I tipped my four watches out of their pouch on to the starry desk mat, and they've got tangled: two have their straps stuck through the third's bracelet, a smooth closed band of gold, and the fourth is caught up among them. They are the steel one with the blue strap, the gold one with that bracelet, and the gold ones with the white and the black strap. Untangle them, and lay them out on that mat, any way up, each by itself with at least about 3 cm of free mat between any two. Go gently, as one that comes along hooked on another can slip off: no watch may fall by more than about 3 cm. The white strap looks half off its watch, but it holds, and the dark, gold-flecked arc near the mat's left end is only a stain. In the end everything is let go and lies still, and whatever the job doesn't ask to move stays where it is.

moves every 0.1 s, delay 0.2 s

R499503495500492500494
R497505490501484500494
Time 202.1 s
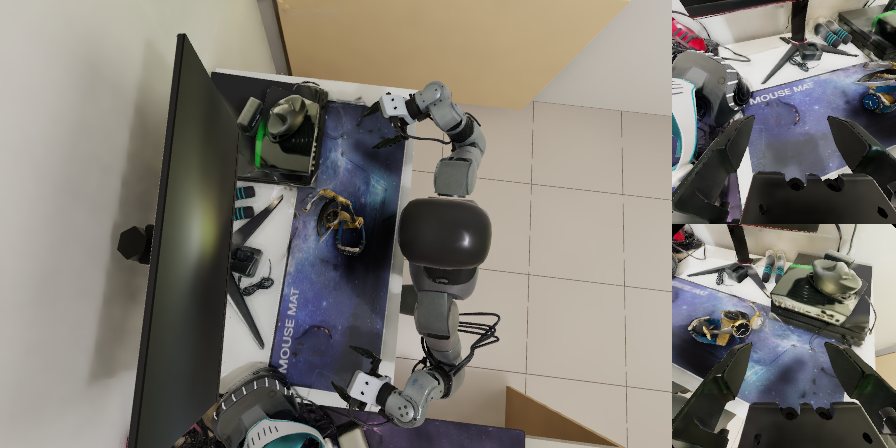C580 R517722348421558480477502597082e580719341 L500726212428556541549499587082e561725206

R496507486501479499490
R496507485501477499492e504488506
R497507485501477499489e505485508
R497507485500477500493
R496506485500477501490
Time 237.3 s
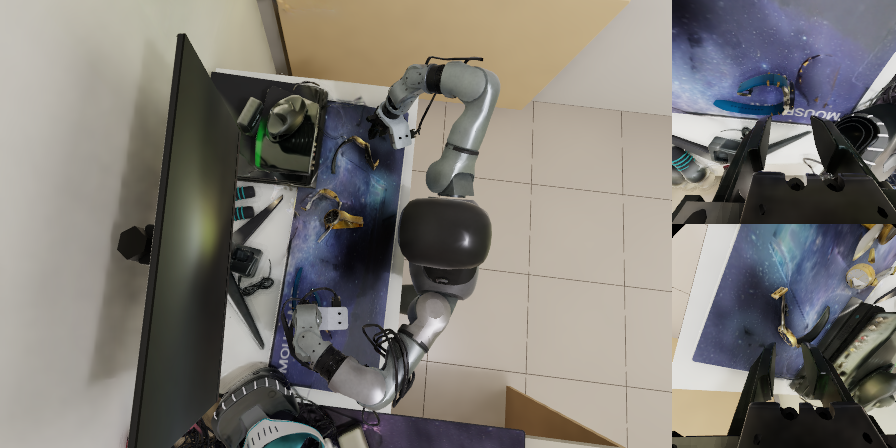C580 R524742354474595483412469463027e565667348 L480742235494600492500492400043e511686209

L506518565521527501500e484524515
L515517575526529500500e484530517
L523512578531528499500e488535517
L530505577534526497500e493538516
L534496572535522496500e497539516
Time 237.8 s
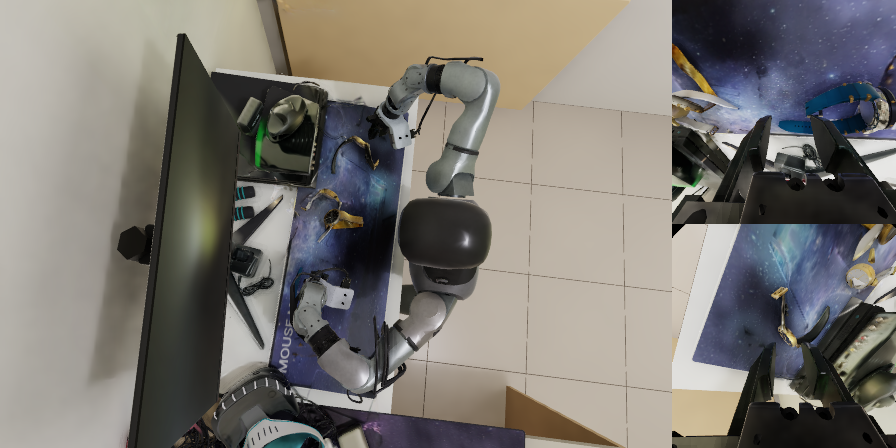C580 R524742354474595483412469463027e565667348 L488753267504595532460531414043e506698215

L533489561534517495500e502536514
L527485548530512495500e505531511
L520485535524509496500e505524509
L512488521515505498500e504515506
L503493509507502500500e502507503
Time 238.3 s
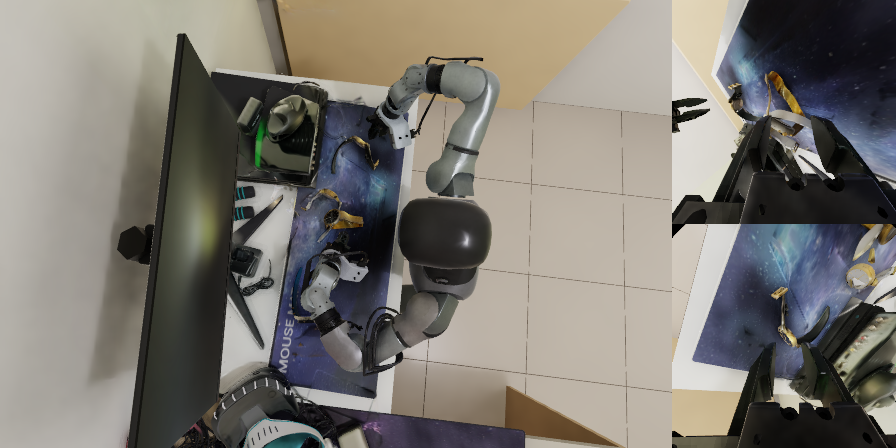C580 R524742354474595483412469463027e565667348 L502750290524572566449567445043e506712220

L501496504503501501500
L501498502
hold
hold
hold
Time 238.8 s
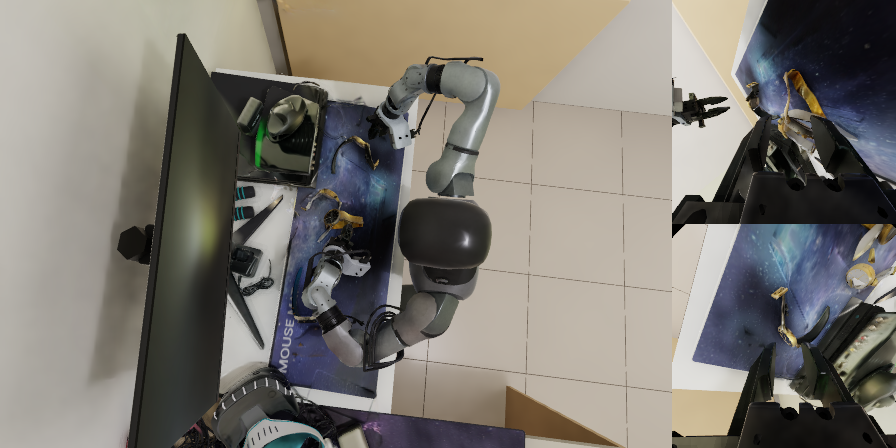C580 R524742354474595483412469463027e565667348 L503749292525568569449570450043e507715221

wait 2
L502503504500501500490
L503507507500501500490
L503509508500500500494
L501511506
L501510506
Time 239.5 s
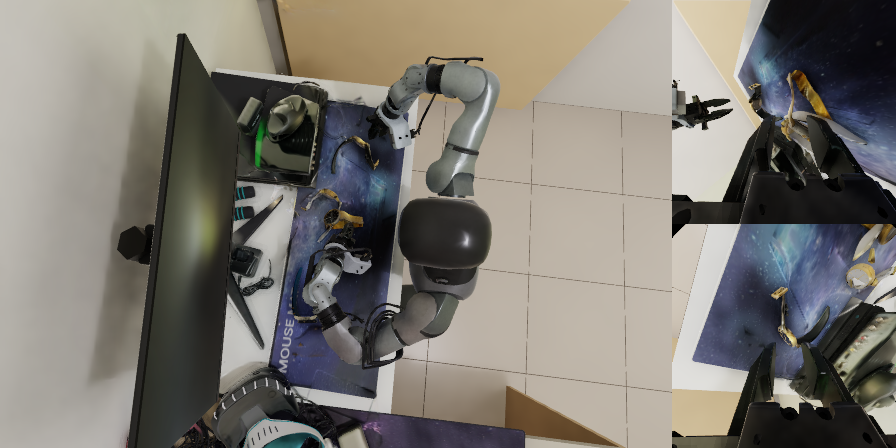C580 R524742354474595483412469463027e565667348 L504750295526567570448570452034e507716223

L501509506
L501508505
L501507504
L501507503
L501507503
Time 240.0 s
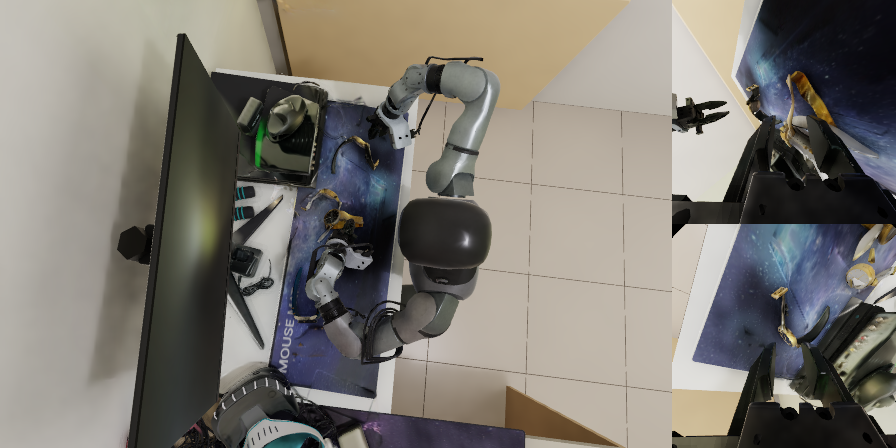C580 R524742354474595483412469463027e565667348 L505753298525567570448570452034e507718225

L501506503
L501506503
L501506503
L501506502
L501505502
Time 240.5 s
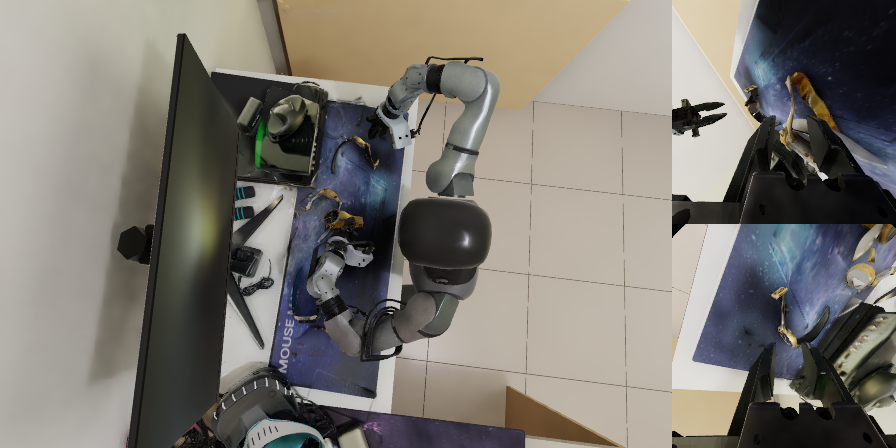C580 R524742354474595483412469463027e565667348 L506754299525567570448570452034e507719226

L501505502
L501505502
L501505502
L501505502
L501505503
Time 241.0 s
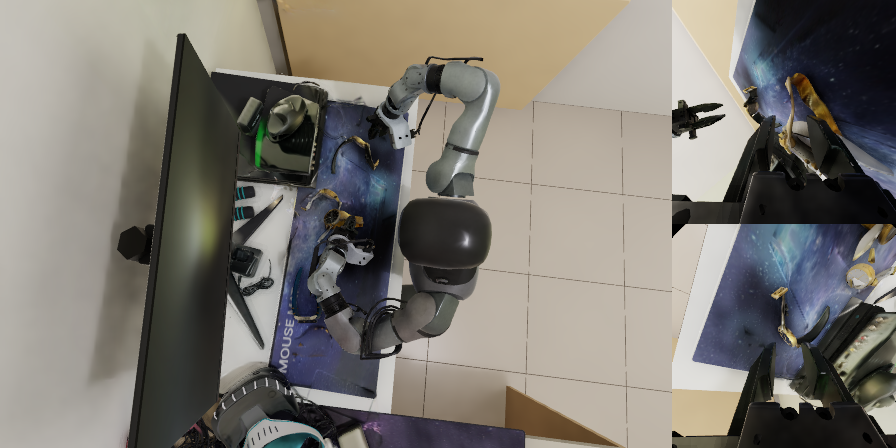C580 R524742354474595483412469463027e565667348 L506755300525567570448570452034e507720227

L502505502
L502505502
L501505502
L501504501499500500466
L500503500499500500466
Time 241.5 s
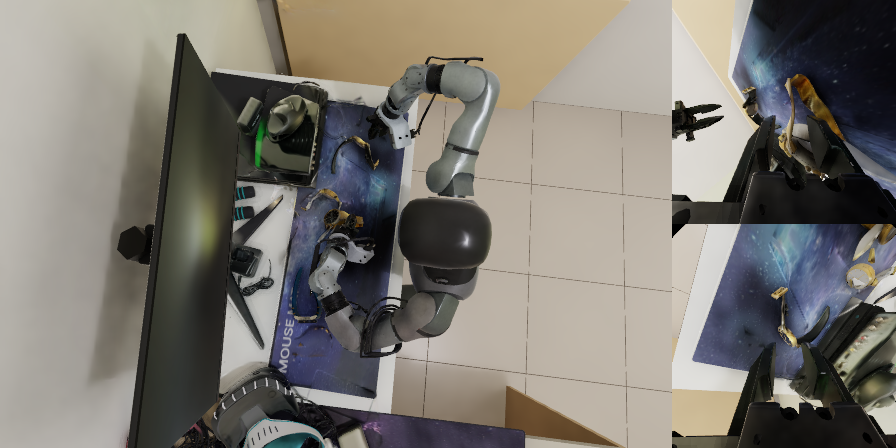C580 R524742354474595483412469463027e565667348 L507756302525567570448570452034e507721228

L500502499499500500481
L501503499
L501503499
L501502499
L501502499
L501502499
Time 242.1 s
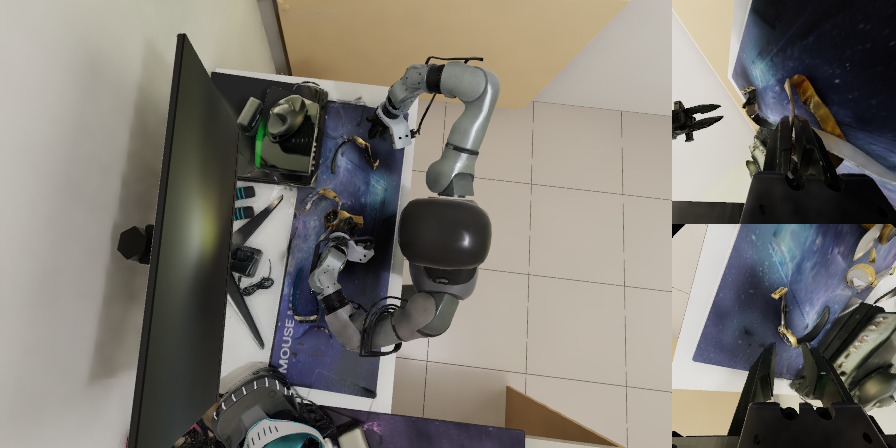C580 R524742354474595483412469463027e565667348 L506757302525567570448570452005e507721229

L501502499
L500502499
L500502499
L501502499
L501502499
L500502499
L497501494
L494501489
L491500486
L489500484
L487499484
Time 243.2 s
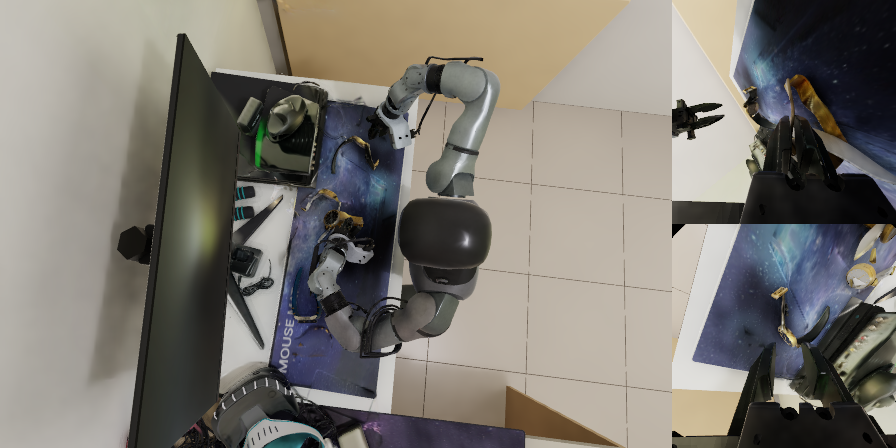C580 R524742354474595483412469463027e565667348 L506756299527566570449572453005e507720227

L486499484499499501496
L487498484
L488498484
L489497484
L490497486
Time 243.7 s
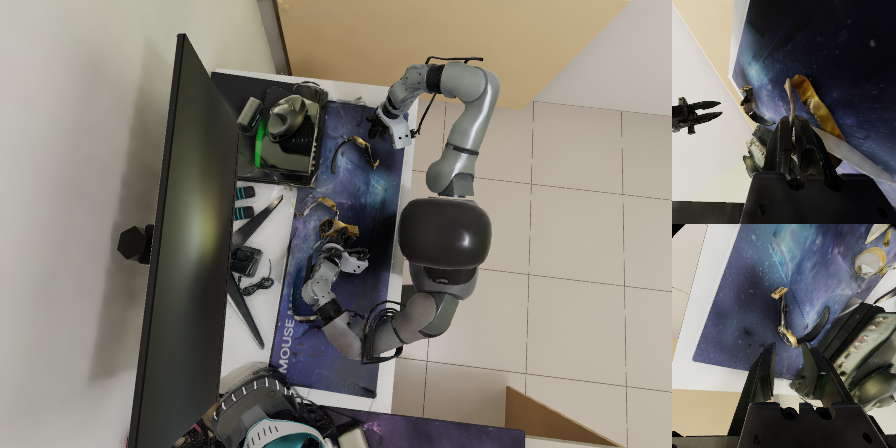C580 R524742354474595483412469463027e565667348 L502756293527566570449571452005e507717224

L490497487
L491497489
L491496489
L491496490
L492496491
